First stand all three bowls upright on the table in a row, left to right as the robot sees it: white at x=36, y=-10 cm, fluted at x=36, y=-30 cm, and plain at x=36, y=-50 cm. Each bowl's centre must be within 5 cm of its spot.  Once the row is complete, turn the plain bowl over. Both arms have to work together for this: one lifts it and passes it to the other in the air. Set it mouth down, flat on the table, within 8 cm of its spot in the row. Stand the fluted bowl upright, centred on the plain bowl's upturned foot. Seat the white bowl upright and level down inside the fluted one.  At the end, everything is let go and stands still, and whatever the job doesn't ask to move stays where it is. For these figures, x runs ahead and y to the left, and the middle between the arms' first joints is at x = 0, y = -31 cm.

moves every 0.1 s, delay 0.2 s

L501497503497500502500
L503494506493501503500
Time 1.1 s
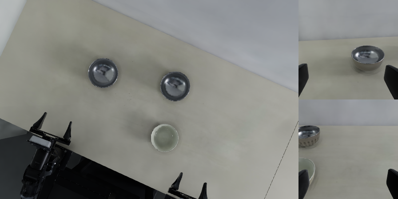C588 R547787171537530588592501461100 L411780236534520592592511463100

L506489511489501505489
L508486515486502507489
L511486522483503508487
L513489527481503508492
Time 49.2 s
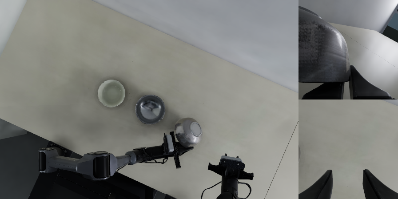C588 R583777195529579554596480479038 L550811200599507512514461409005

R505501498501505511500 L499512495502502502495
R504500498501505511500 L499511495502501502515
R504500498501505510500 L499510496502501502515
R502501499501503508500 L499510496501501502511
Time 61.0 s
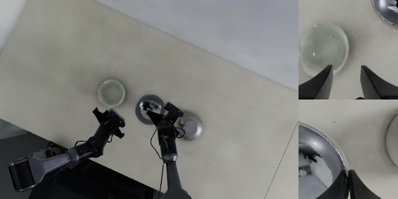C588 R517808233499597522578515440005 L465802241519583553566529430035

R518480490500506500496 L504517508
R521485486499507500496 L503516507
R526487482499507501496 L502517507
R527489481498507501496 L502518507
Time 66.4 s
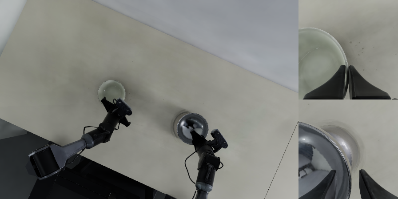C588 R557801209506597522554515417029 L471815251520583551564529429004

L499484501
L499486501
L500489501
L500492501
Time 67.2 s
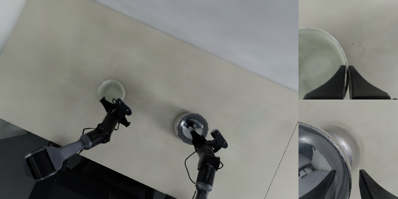C588 R557801209506597522554515417029 L470812251519583552565529429004

L500496501
hold
hold
hold
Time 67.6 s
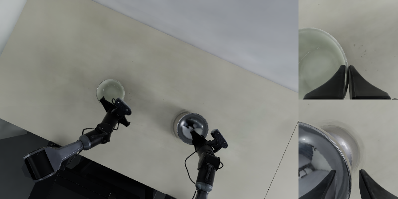C588 R557801209506597522554515417029 L470810252519583552565529430004

hold
R500491497 L502489499500504500497
R500482495 L503477498500508500497
R504469489502502499500 L509462495500514500497
R509458485504505498500 L512453493500517500497
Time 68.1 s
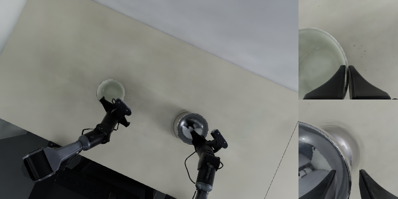C588 R557801209506597522554515417029 L471807251522583552562529427004

R520455478505510498500 L520449488500520500497
R530456473505514497500 L527449484500522501497
R535466471504516498508 L531460481500520501497
R536475472503516498508 L533470479500519500497
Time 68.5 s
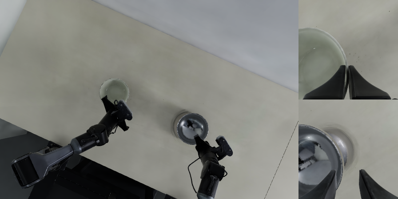C588 R562788202509596525548518414029 L476791248531583546547529417004

R536480473502516498500 L533476478500517500497
R534486477500515499500 L536482478500516500497
R532491479499514500500 L538488477500516500497
R531495481498513501500 L540492477500516500497
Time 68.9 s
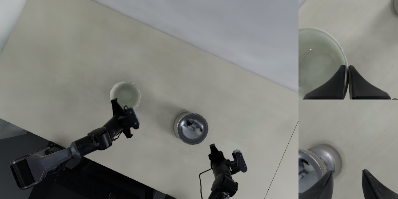C588 R573782194514596525532520407036 L487779241540583540529529409004

R526501484497510502500 L540496477500516500497
R521505488496508502500 L541498477500516500497
R517508491495507503500 L542499476500516500497
R511505495496505502500 L542501476500516500497
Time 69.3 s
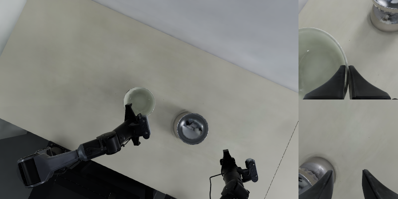C588 R582781188515596522520518404036 L499776234546583532513529405004

R507502496498503501500 L542502475500516500497
R504500497 L542502475500516500497
R503500497 L529503483500510500497
R503500498 L529503483500510500497
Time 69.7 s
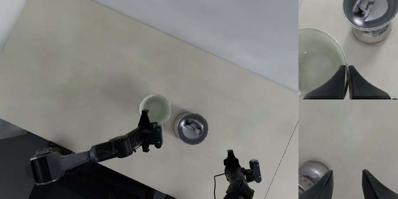C588 R584782188514597519517517403036 L512776226551583523496529404004

R502500498 L533504482500512500497
R502500499 L539504478500515499497
R502500499 L541506475500516499497
L541507474500516499497
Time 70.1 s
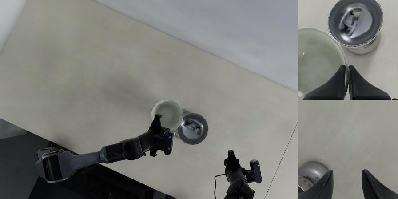C588 R584782187514597519516517403036 L520776221553583518485529406004

L540508475500515500497
L537513477500514500497
L532516480500512500497
L527517483500511499497
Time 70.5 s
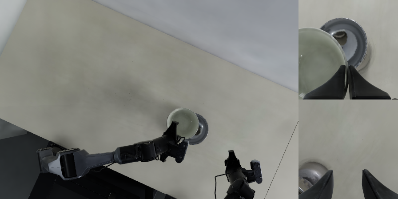C588 R585782187514597518516516403036 L533778213555583508469529410004

L517511489500507499497
L512512493500505499497
L510512495499503499497
L510514495
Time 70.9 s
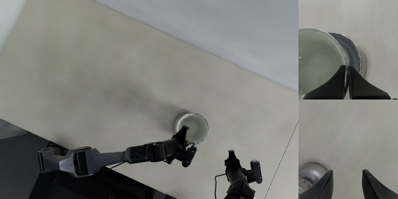C588 R585782187514597518516516403036 L540783209555584502458529414004

L510513495499502498497
L510509496500502497497
L509509497500501497497
L507511497
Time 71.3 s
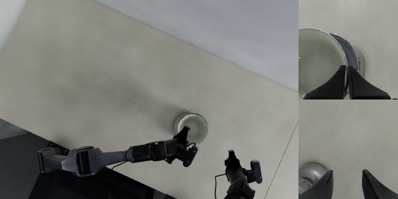C588 R585782187514597518516516403036 L541786208554584500456528415004

L506513498
L506513498
L506509498
L506506498
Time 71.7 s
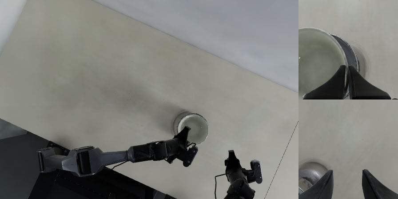C588 R585782187514597518516516403036 L541789208554584500456529415004

L505504498
L505503498
L505503498
L505503497
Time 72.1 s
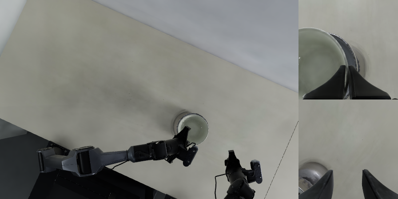C588 R585782187514597518516516403036 L541790208554584500456529415004

L505503498
L503503498
L501502499
hold
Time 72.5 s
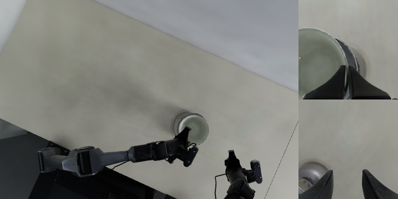C588 R585782187514597518516516403036 L543790207556583500456529415004

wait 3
L500502502
L501504504501500500497
L501508506
L501510507502500499497
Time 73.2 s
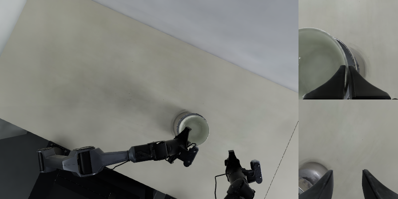C588 R585782187514597518516516403036 L543791207556583500456529415004

L501510507
L500510506
L500508506
L500507505
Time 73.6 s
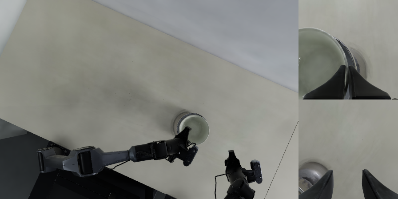C588 R585782187514597518516516403036 L543794207557582500456531416004

L500506505
L500506505
L500505505
L500504505
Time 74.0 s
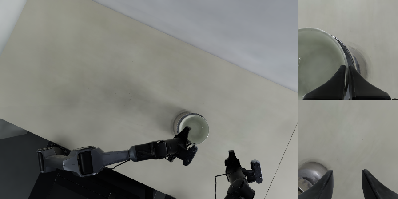C588 R585782187514597518516516403036 L543796207557582501456531416004

L499503505
L499502505
L499501505
L500501505
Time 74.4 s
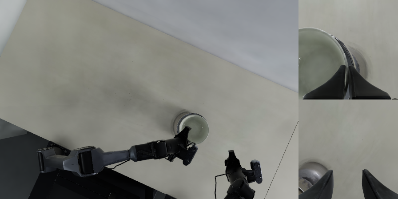C588 R585782187514597518516516403036 L543797207557582500456531416004

L500500504
L500500503
hold
hold
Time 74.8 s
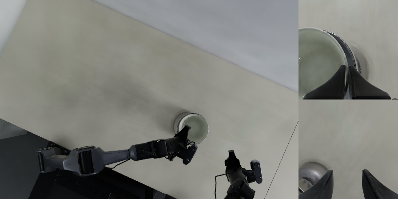C588 R585782187514597518516516403036 L543797208557582501456531416004

hold
hold
L500499500500500500514
L500499500500500500510
L500500500500500500505
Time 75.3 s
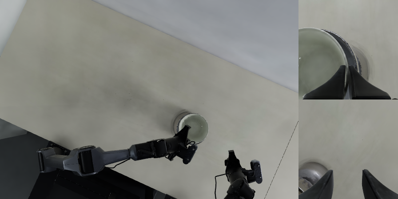C588 R585782187514597518516516403036 L543797209557582501456531416007

hold
hold
hold
L494496499
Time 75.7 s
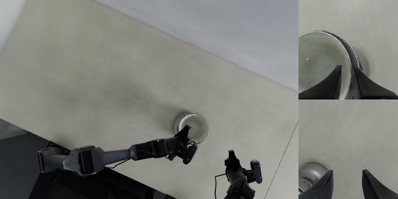C588 R585782187514597518516516403036 L544797209557582501456532416013

L489490499
L477484498500500501506
L468479497500500500506
L464482497500500500516
L467487497500500499513
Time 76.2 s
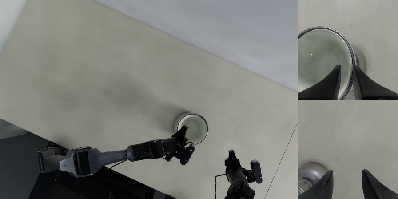C588 R585782187514597518516516403036 L537793208556583501456531416018

L472492497500500500506
L477495497
L485497498
L488498499500500499509
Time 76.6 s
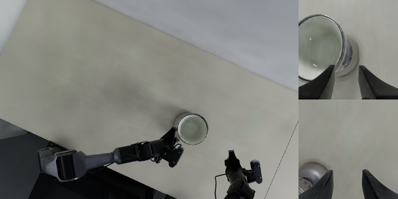C588 R585782187514597518516516403036 L527789207556583501456531416030

L488498499499500499509
L488498499499500500505
L489498498
L490498498
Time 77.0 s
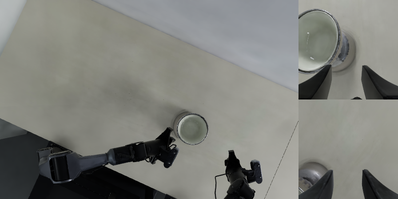C588 R585782187514597518516516403036 L524789207556583501456531416039

L490499498
L490499499
L492499499
L495499499
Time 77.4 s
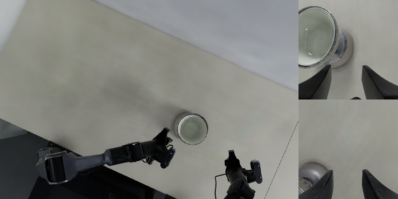C588 R585782187514597518516516403036 L521788207556583500455531416039

L498500500
L498500500
hold
hold
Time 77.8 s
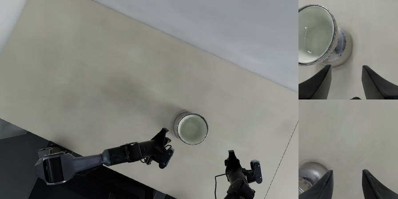C588 R585782187514597518516516403036 L520788207556583500456531416039

hold
hold
hold
hold
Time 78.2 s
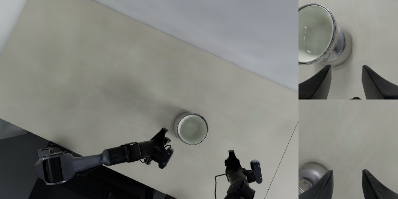C588 R585782187514597518516516403036 L520788207556583500456531416039

hold
hold
hold
hold
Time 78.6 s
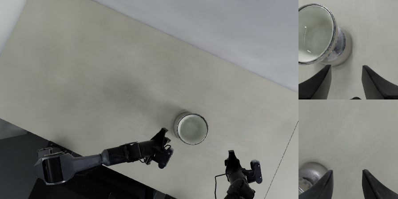C588 R585782187514597518516516403036 L520788207556583500456531416039

hold
hold
hold
hold
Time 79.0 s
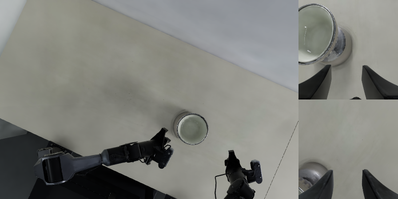C588 R585782187514597518516516403036 L519788207556583500456531416039

hold
hold
hold
hold
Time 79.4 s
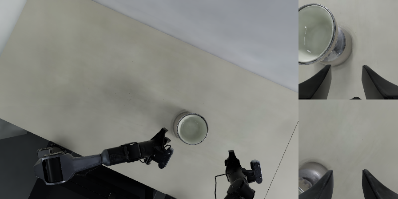C588 R585782187514597518516516403036 L520788207556583500456531416039

done
